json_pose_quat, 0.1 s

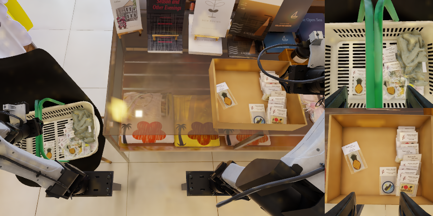R 252 -377 272, 49 0 -87, 0 -100 0, 44. L 228 476 -86, 50 10 -86, 21 -98 1, 60. Camera -22 -9 752, 37 -4 -93, -1 -100 4
{"right": {"position": [0.252, -0.377, 0.272], "rotation": [0.001, 0.968, -0.001, 0.252], "gripper": 0.044}, "left": {"position": [0.228, 0.476, -0.086], "rotation": [0.023, -0.958, -0.105, -0.265], "gripper": 0.060}}

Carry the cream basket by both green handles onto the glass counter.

{"right": {"position": [0.252, -0.376, 0.272], "rotation": [0.001, 0.968, -0.002, 0.251], "gripper": 0.045}, "left": {"position": [0.238, 0.479, -0.103], "rotation": [0.019, -0.959, -0.110, -0.261]}}
